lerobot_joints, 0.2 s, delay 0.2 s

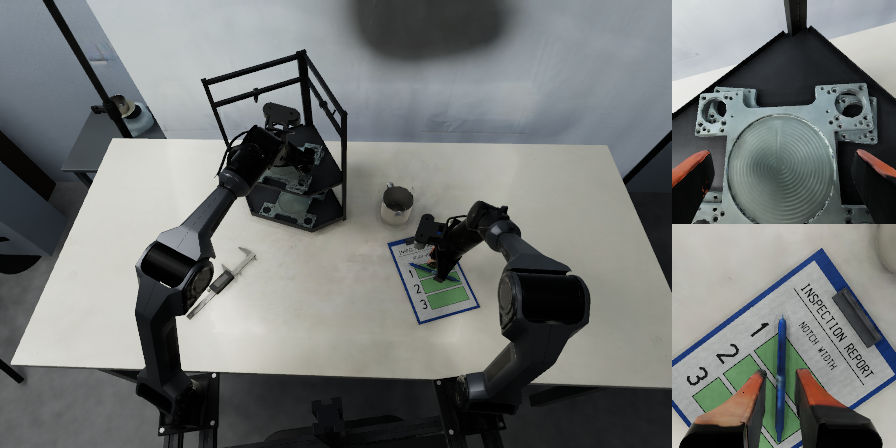R joints -9 101 -55 21 49 -86, 313 -252 69, 8 26 -96, 93 -37 -2, 23. L joints -31 117 -113 20 58 -18, 517 107 218, 61 -4 -79, -23 -96 -13, 98. Camera -102 -38 920, 52 2 -86, 2 -100 -2
{"right_j1.pos": -8.9, "right_j2.pos": 101.3, "right_j3.pos": -55.5, "right_j4.pos": 20.6, "right_j5.pos": 48.5, "right_j6.pos": -86.1, "right_grip.pos": 23, "left_j1.pos": -31.0, "left_j2.pos": 117.2, "left_j3.pos": -113.0, "left_j4.pos": 20.0, "left_j5.pos": 58.5, "left_j6.pos": -18.3, "left_grip.pos": 99}

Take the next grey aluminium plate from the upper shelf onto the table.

{"right_j1.pos": -8.9, "right_j2.pos": 101.3, "right_j3.pos": -55.5, "right_j4.pos": 20.6, "right_j5.pos": 48.5, "right_j6.pos": -86.1, "right_grip.pos": 24, "left_j1.pos": -31.0, "left_j2.pos": 117.4, "left_j3.pos": -111.4, "left_j4.pos": 20.6, "left_j5.pos": 56.7, "left_j6.pos": -20.0, "left_grip.pos": 100}
